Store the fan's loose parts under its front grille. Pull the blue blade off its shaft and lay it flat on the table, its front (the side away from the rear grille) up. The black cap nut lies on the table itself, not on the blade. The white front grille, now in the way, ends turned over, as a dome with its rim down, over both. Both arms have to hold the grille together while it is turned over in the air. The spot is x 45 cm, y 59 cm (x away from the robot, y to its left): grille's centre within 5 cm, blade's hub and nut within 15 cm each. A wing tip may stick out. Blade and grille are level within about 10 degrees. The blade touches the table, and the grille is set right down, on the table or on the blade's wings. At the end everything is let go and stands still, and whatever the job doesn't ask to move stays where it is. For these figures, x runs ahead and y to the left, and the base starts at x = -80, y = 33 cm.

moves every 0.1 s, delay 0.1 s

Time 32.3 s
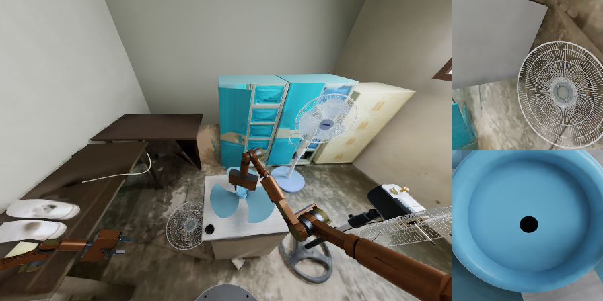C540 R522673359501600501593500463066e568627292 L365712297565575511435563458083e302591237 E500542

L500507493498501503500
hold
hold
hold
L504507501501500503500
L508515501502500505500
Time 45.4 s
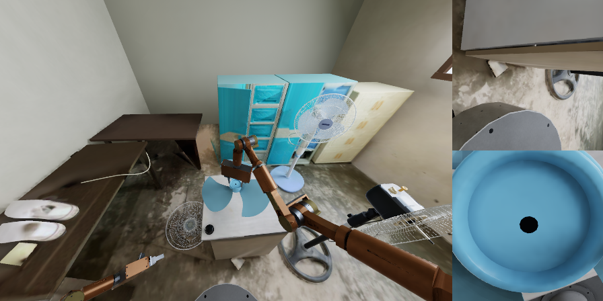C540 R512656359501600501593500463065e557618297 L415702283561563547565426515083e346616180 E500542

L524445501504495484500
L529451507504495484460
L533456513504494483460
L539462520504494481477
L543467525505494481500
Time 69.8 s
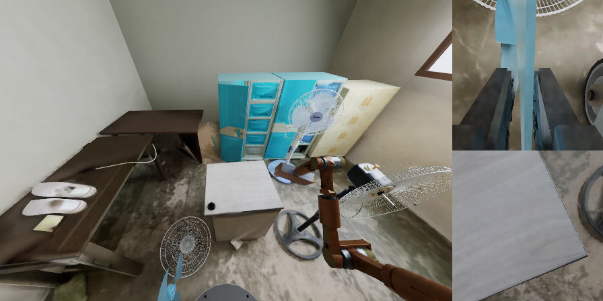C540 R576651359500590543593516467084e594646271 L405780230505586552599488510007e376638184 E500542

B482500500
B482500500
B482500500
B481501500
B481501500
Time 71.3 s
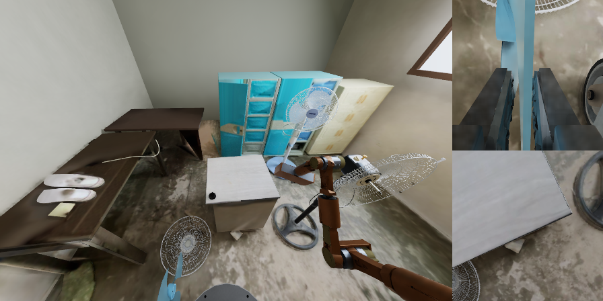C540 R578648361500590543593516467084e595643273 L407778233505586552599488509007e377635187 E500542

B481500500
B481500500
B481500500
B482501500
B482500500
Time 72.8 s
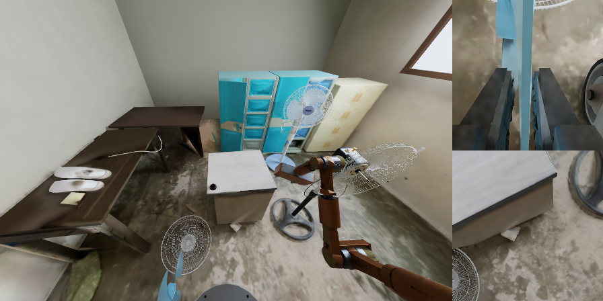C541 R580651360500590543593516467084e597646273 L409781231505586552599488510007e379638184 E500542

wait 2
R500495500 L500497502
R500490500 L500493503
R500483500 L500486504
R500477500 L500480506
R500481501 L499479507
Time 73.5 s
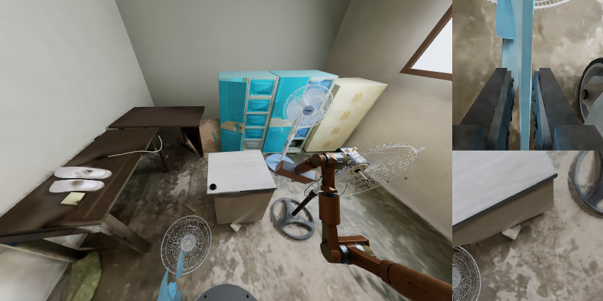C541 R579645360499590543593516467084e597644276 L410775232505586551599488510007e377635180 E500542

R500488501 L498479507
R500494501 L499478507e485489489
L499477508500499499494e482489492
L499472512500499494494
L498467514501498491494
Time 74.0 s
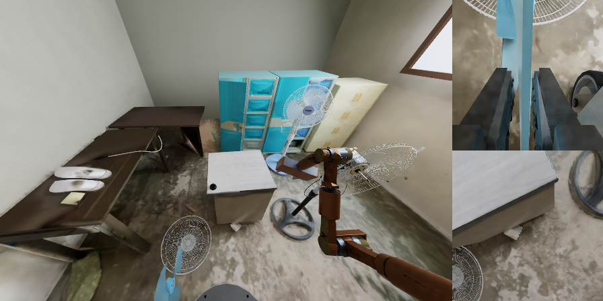C541 R579641360499590543593516468084e596643280 L411762237509586551598483511007e368628174 E500542

L498461517502498487494
L498458520502498484494
L497456521503498484494
L497456522503498483494
Re506500502 L498456521502498483494
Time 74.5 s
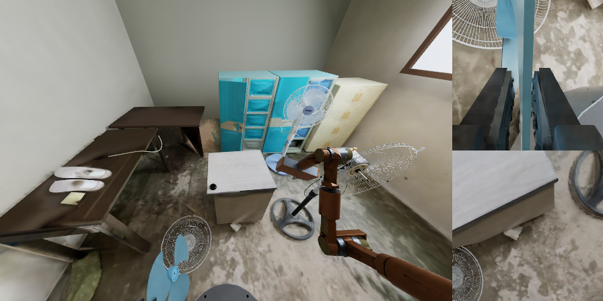C541 R579641360499590543593516468084e597643280 L410740248530577556588455514007e353618170 E500542

Re506500502 L498455522502498483494
L498455522503498483494
L499456521503498483494
L499456522503498483494
L499455522503498483494
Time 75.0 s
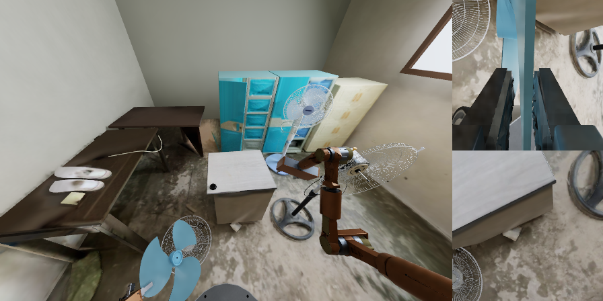C541 R580641360500590543593516467084e598643280 L410715261551560561568428514007e347610166 E500542

L498455522502498483494
L499455522503498483494e504497494
L499455523503498483494e509500493
L500455522503498483494
L500455522503498483494
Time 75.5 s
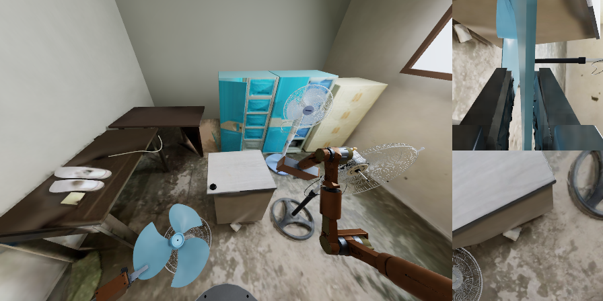C541 R580641360500590543593516467084e598643281 L409690272565538566540409513007e347608164 E500542

L499455523503498483494
L503459523503498485494
L508463523502498486494
Re506499502 L516470523502498487494e512516506
Re506499502 L523476523502499489494e517520507
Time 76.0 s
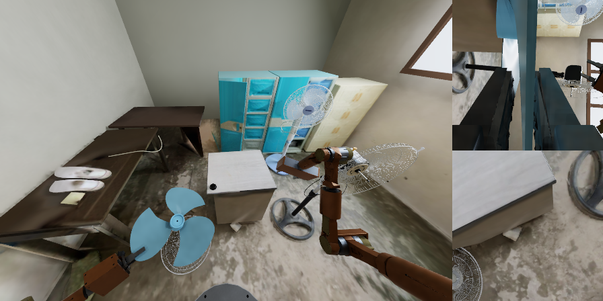C541 R580641360500590543593516467084e598643281 L412670285570516570512401510007e348612166 E500542

L531484523502499492494
L537489523502499494494
L542492523501499495494
L544495523501500495494
L545495523501500495494
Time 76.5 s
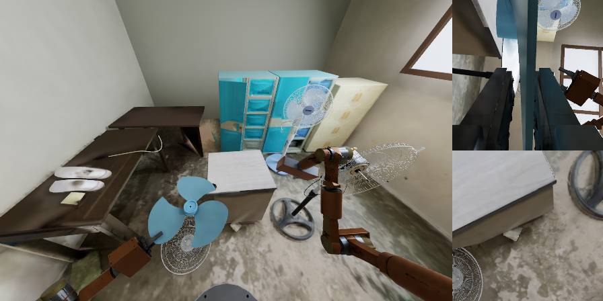C541 R580641360500590543593516467084e599642281 L432665297570506571500400508007e358624174 E500542

L545495523501499495494e529526518
L545495523501499495494e533526519
L544495524501500496494
L544495523502500496494
L545495523502499495494e535521522
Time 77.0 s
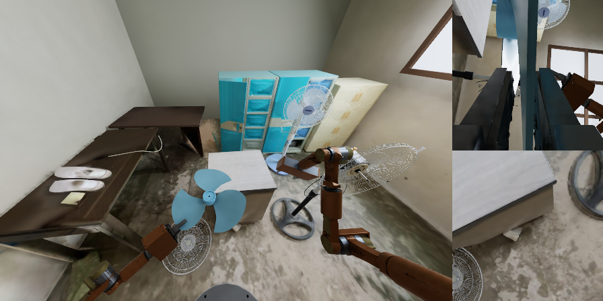C541 R580641360500590543593516467084e599642281 L456663310569499572491401507007e371637185 E500542

L545495523501499495494
L543495522501500496494
L531495516501500497494
Re506499502 L520496511
Re506499502 L509499505
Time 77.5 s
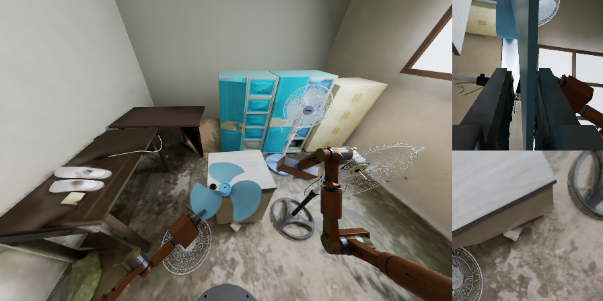C541 R580641360500590543593516467084e600642281 L474661319568494573485401506006e385644194 E500542

L502499501
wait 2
B501500506
B504499511
B506498516
B507497519
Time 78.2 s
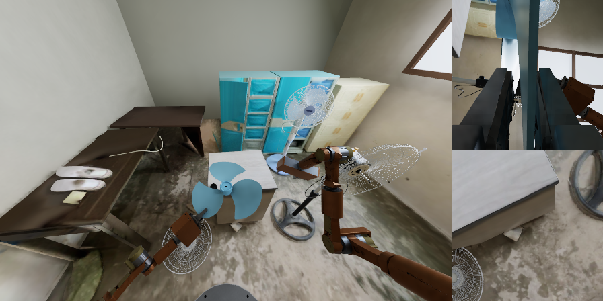C541 R579641361499590543593516468084e600642283 L474661320568494573485401505006e386645195 E500542

B508497520
B508497521
B508497521
B508497521
B508496521
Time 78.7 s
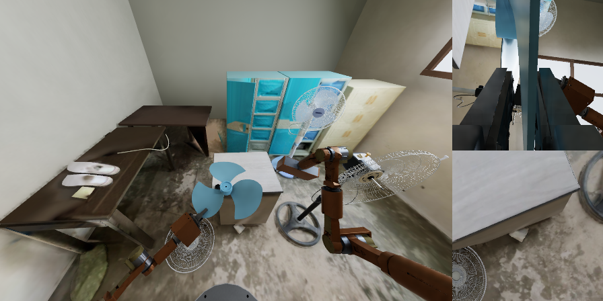C540 R579641363500590543593516468084e601642284 L474661322568494573485401505006e386645197 E500542

B508496521
B508496521
B508496521
B508496521
B508497521
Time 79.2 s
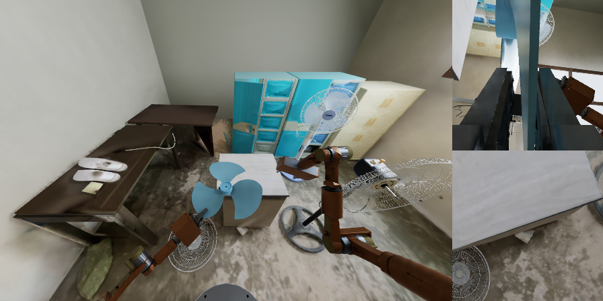C540 R580638364499590543593516468084e602639286 L476658322568494573485401505006e388642197 E500542

B508497520
B508497520
B509496521
B508496521
B509496521
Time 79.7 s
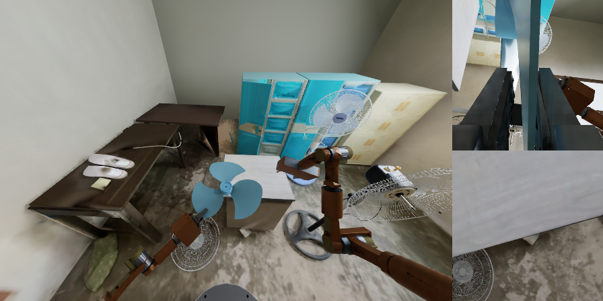C540 R583643363499590543593516468084e605644284 L478663321568494573485401505007e391647196 E500542

B508496521
B508496521
B508496521
B508496521
B508497521
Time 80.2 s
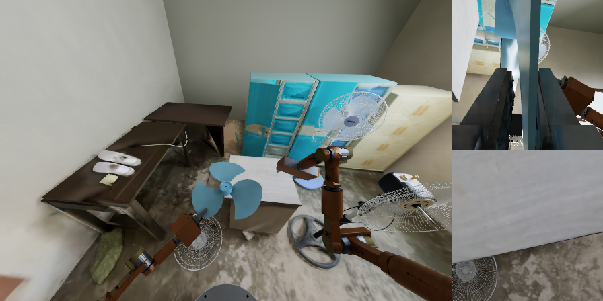C540 R575639364499590543593516468084e596641285 L470660323568494573485401505007e382643198 E500542

B508497521
B508497521
B508496521
B508496521
B508496521
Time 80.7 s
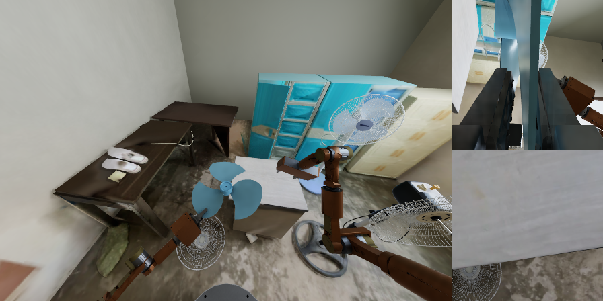C540 R581638365499590543593516468084e603639287 L477658323568494573485401505007e389642198 E500542

B508496520
B508496520
B508496521
B508496521
B508496521
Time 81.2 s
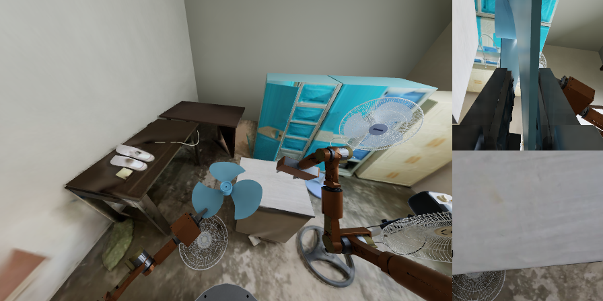C540 R580639364500590543593516468084e601641285 L475659323568494573485401505007e387643199 E500542

B508496521
B508496521
B508497521
B508497521
B508497521
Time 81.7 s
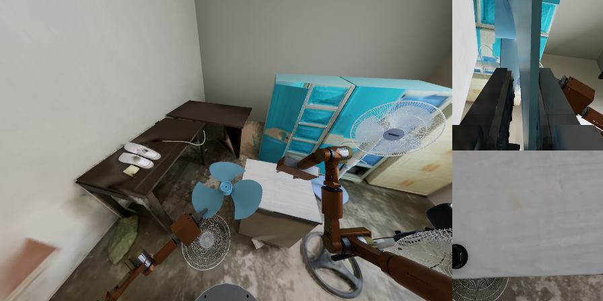C540 R578635365499590543593516468084e600636286 L474655323568494573485401505007e386639198 E500542

B508497521
B508497521
B508497521
B508497521
B508497521
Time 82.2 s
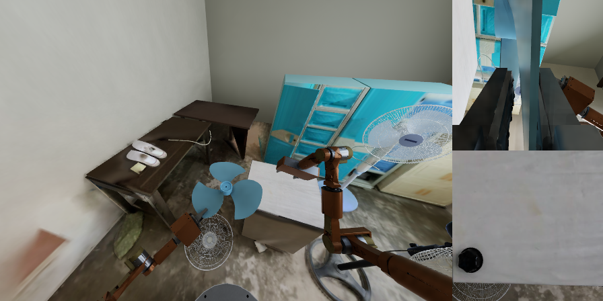C540 R577640361499590543594516469084e599641283 L473660319567494574485401505007e386644193 E500542

B508497521
B508497521
B508497521
B508497520
B508497520
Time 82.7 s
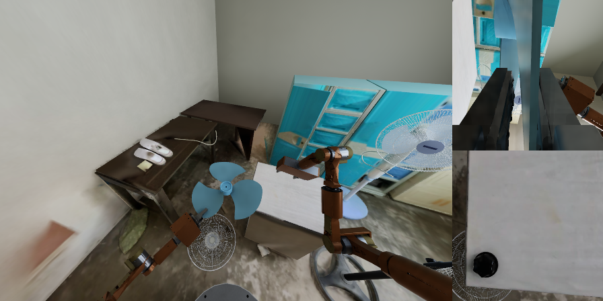C540 R579639365499590543593516468084e601640286 L475659323568494573485401505007e387643198 E500542

B509497520
B509498521
B509498521
B509498521
B508498521
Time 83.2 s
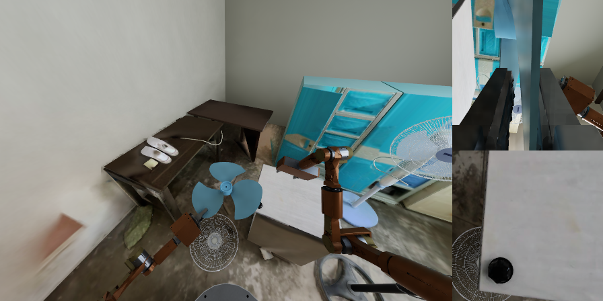C541 R577640363499590543593516468084e599642284 L472660322568494573485401505007e385644197 E500542

B508498521
B508498521
B509498521
B509497521
B509497521
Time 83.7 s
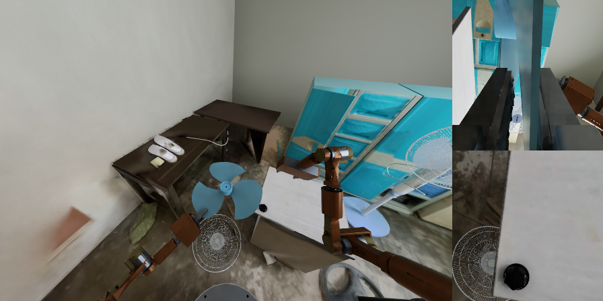C540 R581640364499590543594516468084e603642286 L477660322567494574485401505007e389644197 E500542

B509497521
B508498521
B508498521
B508498521
B509498521
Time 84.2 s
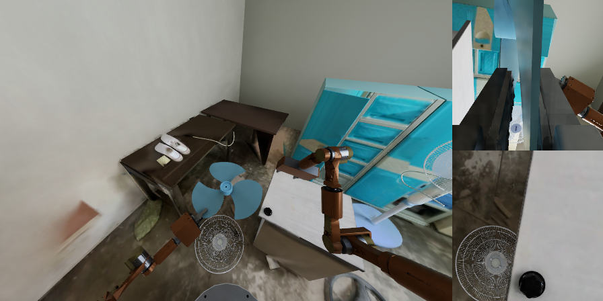C540 R580641365499590543594516469084e602642286 L475661322567494574485401505007e388645197 E500542

B509498521
B509498521
B509497521
B508497521
B508497521
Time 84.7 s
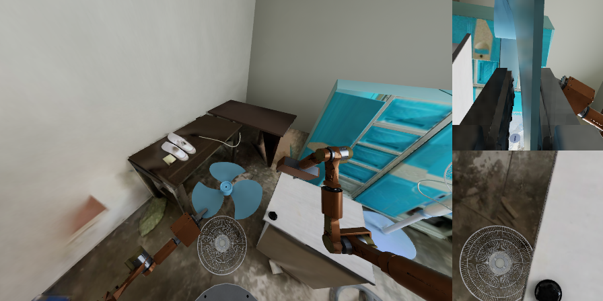C540 R579640362499590543593516468084e601641283 L475660320568494573485401505007e387644195 E500542

B508498520
B509498520
B509498521
B509497521
B509497521
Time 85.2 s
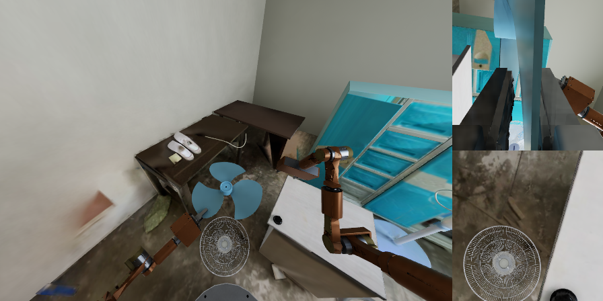C540 R579641364500590543593516468084e600642286 L474661323568494573485401505007e386645199 E500542

B509497521
B509498521
B508498521
B506498515
B504499509
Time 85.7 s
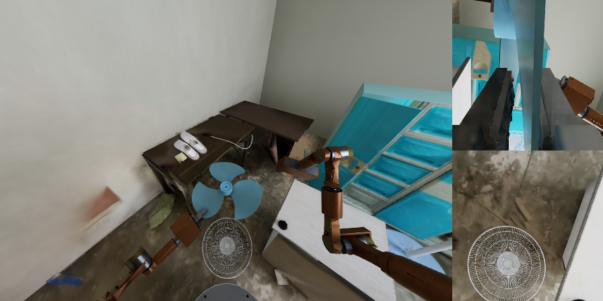C540 R580637362499590543593516468084e602639283 L475658321568494573485401505007e387641196 E500542

hold
hold
hold
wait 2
L501501498498503498494
L502501496496505497494
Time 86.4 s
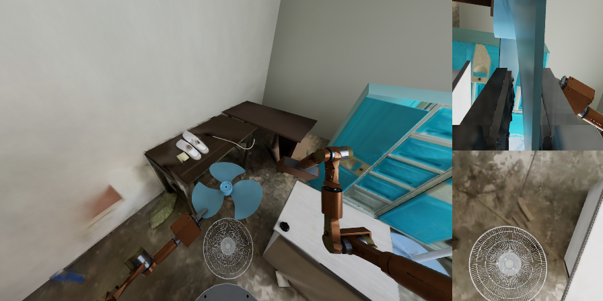C541 R582640362500590543593516467084e603641283 L478660321570493571484402507006e384644200 E500542

L503505493493508499494
L503510490490512499494
L498515492488511501494
L495519494486509503494
L491522496485506505494
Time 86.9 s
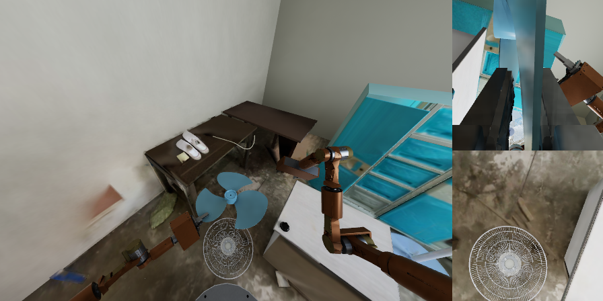C541 R582640362500590543593516467084e603641283 L478666316581506558485406530006e362642217 E500542

L486523500484504506494
L482524503485501506494
L480525505485499507494
L486531502484498506494
L491536501484498505494
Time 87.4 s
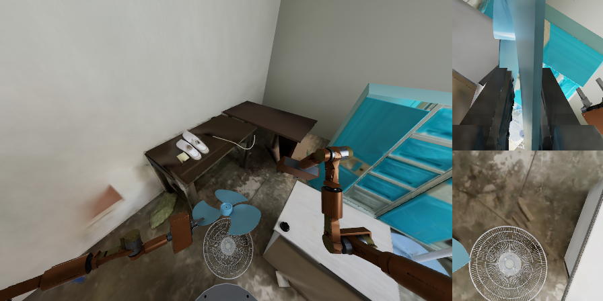C541 R582640362500590543593516467084e602642282 L470681317580532551495419559006e340633246 E500542

R493506494500504502482 L493537500484497505494
R486512488500508504482 L494537499484496505494
R473521479499513508500e479512469 L493537499484495505494
R464529472499519511500e471515455 L491536499485495505494e504487542
R461532468500520512500 L489534498485494505494e505486543
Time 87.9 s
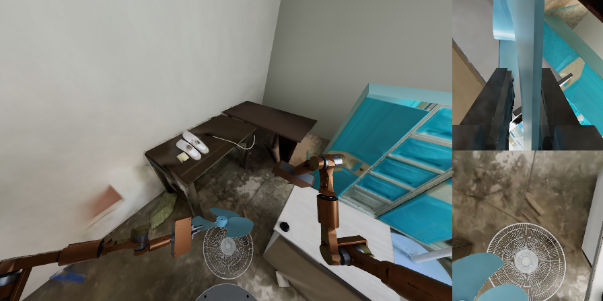C541 R572648354498590543581526448065e595645270 L466702314572554543495442581006e340627265 E500542

R460532467500520512500 L487532501487494506494
R460532467499519512500 L486532501486492506494
R460532468499519512500e486505450 L485532500486491506494e514484544
R460532468499520513500e494503452 L483530500488491507494
R462532468499520512500 L482527503489491507494
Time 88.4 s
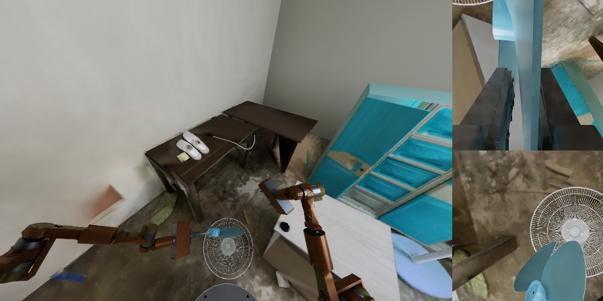C541 R551665338494589545546543422065e582649241 L458720312558573536487465593006e349619289 E500542

R464533469499519511500 L482525503489489507494
R466534470499519511500e497496456 L480524503491489508494e562463572
R475537475499518511500e509499466 L482520507492490508494
R483539481500517510500 L482519508493490508494
R492542486500517510500 L488524499493491507494
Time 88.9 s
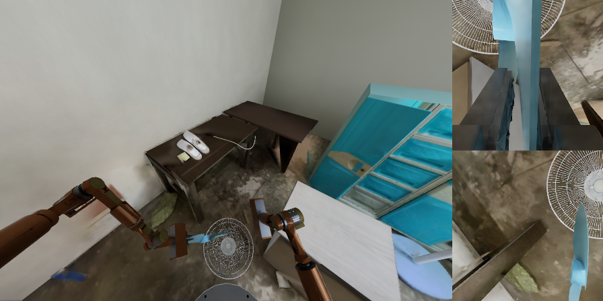C541 R536684325492587548505548413065e580648220 L446734312539587531467482593006e383605317 E500542

R498544489499515509500e518501483 L494529491492493506494e622489507
R503546492499515508500e525505493 L499533482492494505494
R508547497500514508500 L501536475492495505494
R508548496500514508500 L501537471491495505494
R507548496500514508500 L499537469491495505494e541525463
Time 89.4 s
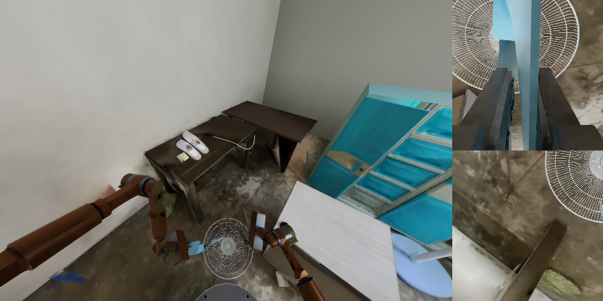C541 R537709322490586550471546416065e586647212 L444752303526594521455493589006e432605314 E500542

R507547496499514508500e517504502 L497534469492494505494e530525463
R507547496499515509500e519506507 L496533468492494505494
R509547498500514508500 L498524476495497503494e504518480
R508546497500514508500 L497515484497498502494
R506545497500514508500 L498507493
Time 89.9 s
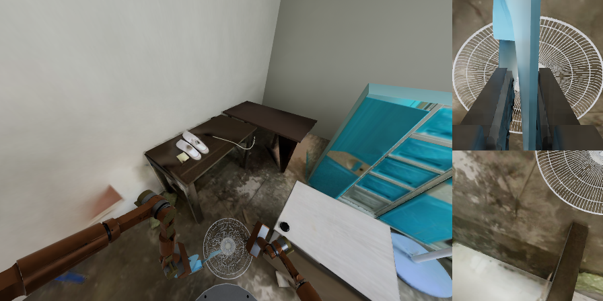C541 R541734320490584553442538428065e588648211 L441767288517598510448501585006e444615300 E500542

R506544497500514508500
R504532498500509506500
R503520499500505503500e481495502
R502509500500503501500e482495499
R498502498
